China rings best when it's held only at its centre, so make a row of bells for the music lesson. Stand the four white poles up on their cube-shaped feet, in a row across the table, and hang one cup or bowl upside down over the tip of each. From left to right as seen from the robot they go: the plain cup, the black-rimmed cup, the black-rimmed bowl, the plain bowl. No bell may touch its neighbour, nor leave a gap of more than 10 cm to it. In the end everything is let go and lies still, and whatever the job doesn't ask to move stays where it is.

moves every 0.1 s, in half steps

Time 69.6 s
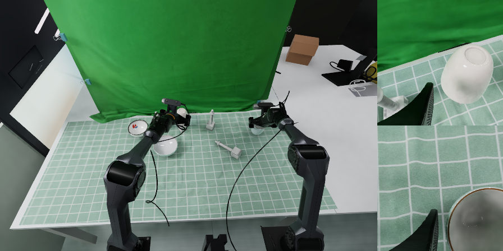C550 R591699412500588547600500500087 L482673407523563575596500471099

R498500500502500500488 L498496496
R500500500500500500488
R500500500500500500488
R500502498500500500488
R500502498500500500488
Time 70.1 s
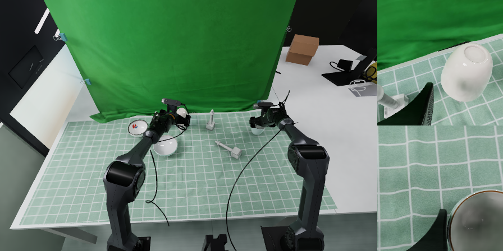C550 R591699412500588547600500500073 L482673406522563574596500471099

R498502498500500500494
R500502498500500500494
R500502498500500500494
R500502498498500500504
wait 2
R492472492502502502500 L507498488494498490500
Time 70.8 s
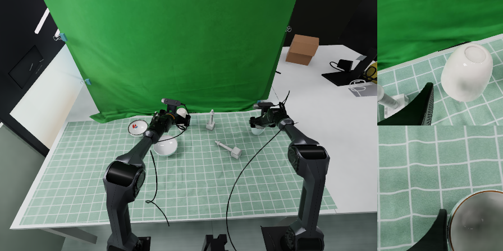C550 R591699412500588548600500500073 L482672406523563574596499471099

R485442487504504504500 L511496474489494481500
R483432485504504504500 L511498470487492479500
R461426486516508511500 L514500463483490475500
R439430487523510517500 L518502457479488469500
R444446491521510517500 L516502465483490475500
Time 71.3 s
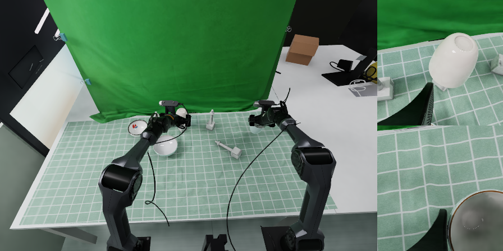C550 R585691408498586551600505495073 L484670400528566570596483478099

R436450493525510521500 L518500463483492473500
R428450489529512525500 L518500459481492473500
R440454491525512523500 L518502465483492475500
R435450487527512527500 L520500461481492475500
R429446481529512531500 L520498457479490473500
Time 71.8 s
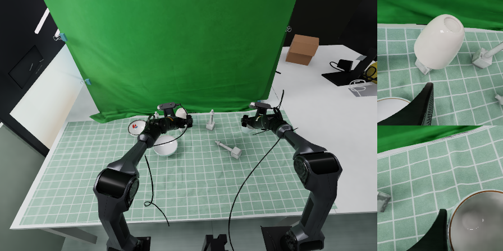C550 R575687404492579561598517490073 L487669394535567565593467485099

R441450485525510527500 L518500463481492477500
R439448481527510531500 L520498461481492473500
R433446475529510533500 L524498457479492471500
R445452479525508529500 L522500463481494475500
R443448477525508533500 L522496461479494475500
